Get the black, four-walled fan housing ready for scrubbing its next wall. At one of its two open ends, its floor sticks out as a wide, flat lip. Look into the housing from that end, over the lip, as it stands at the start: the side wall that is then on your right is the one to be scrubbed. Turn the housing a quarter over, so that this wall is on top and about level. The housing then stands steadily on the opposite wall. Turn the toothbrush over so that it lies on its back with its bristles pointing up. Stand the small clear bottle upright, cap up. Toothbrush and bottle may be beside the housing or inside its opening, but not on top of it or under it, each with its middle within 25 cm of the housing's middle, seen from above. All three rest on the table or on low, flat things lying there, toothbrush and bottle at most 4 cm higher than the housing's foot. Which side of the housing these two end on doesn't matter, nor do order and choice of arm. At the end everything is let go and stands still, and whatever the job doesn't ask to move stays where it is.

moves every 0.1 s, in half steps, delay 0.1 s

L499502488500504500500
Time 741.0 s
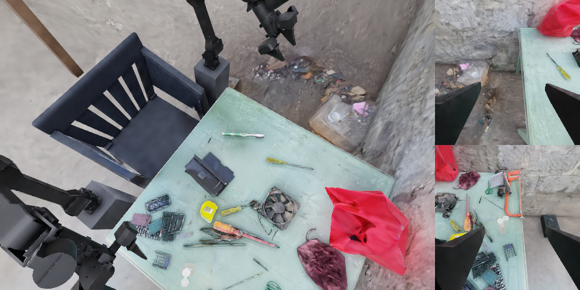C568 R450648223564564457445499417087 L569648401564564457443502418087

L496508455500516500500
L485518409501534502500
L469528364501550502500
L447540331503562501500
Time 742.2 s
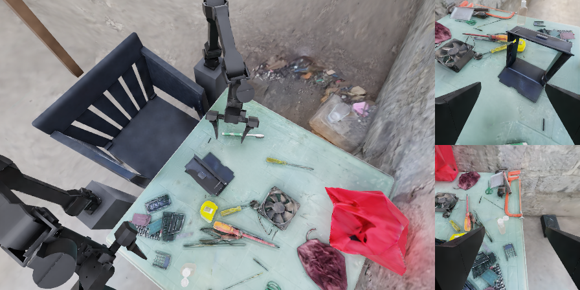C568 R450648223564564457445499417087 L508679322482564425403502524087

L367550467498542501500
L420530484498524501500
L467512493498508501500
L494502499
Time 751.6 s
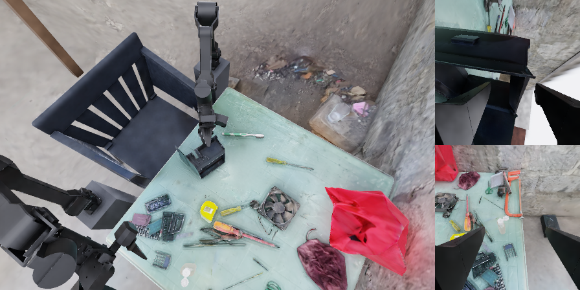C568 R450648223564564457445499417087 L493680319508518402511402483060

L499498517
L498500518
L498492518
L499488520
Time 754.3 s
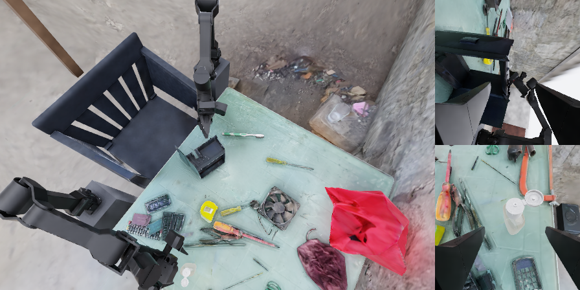C568 R471696220557577471454501411087 L492675328508518402511402483060

hold
R505506497
R513514494
R514518493500500500492
R516518494500500500492
R516518494
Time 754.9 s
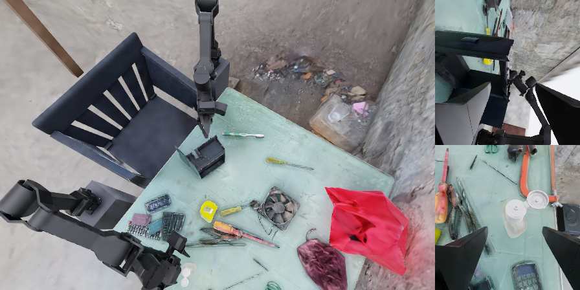C568 R473699219557577471454501411078 L492674328508518402511402483060

R517518493
R517518493
R516520492
R514520493
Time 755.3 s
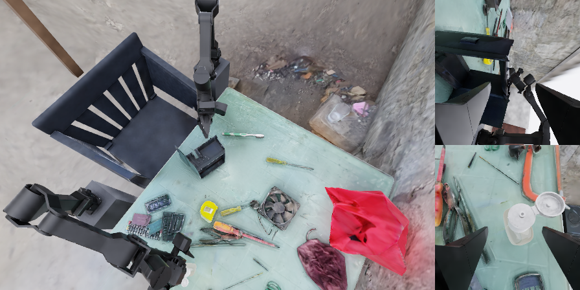C568 R477703217558577472455501411077 L492674328508518402511402483060

R516518494
R512512497
R507508496
R503504498499500498460
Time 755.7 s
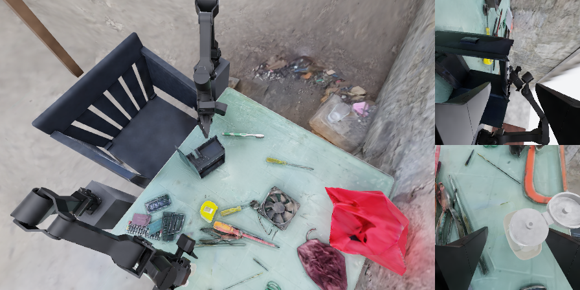C568 R479706217558577472455501411077 L492675328508518402511402483060

R502502499499500498460
R500500500500500500460
R499500498500500500460
R500500500500500500471
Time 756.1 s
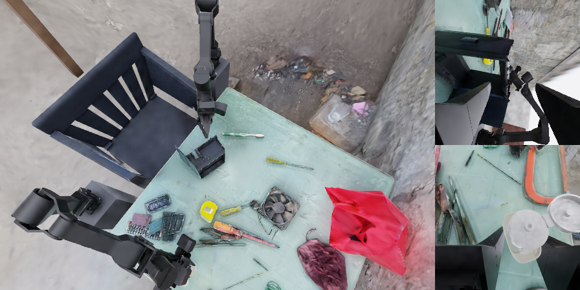C568 R479706216558576471455501411029 L492675328508518402511402483060

R500502500500500500473
R500500500500500500473
R500502500501500502474
R500490500
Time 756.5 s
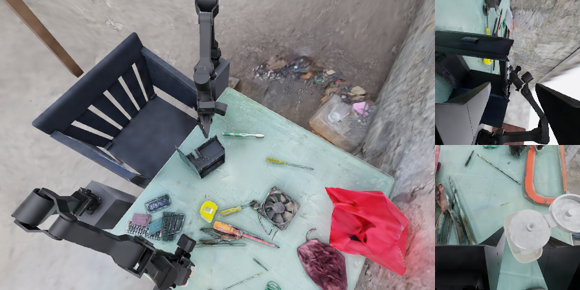C568 R479706216558576471455501411028 L492675328508518402511402483060

R500478500
R500470500
R502468499
R500472500
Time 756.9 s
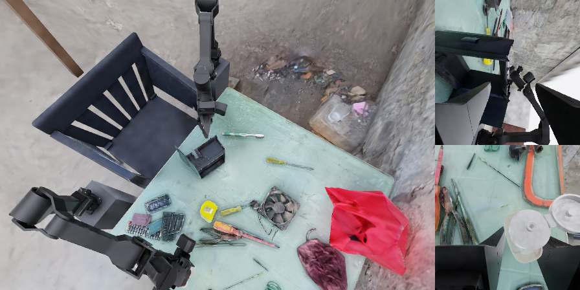C568 R479702216557577472455501411028 L492675328508518402511402483060

R500470500
R500472500
R502472499
R500482500
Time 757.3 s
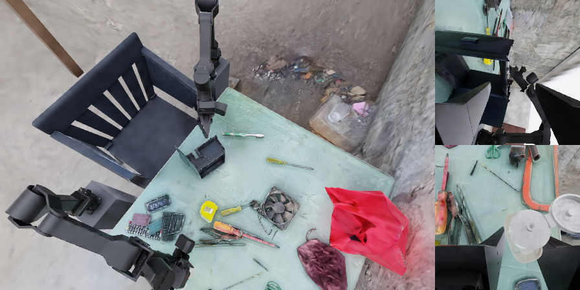C568 R479697216557577472455501411028 L492675328508518402511402483060

R500492500
hold
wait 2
R506496537500486500490
R513496631498450501490
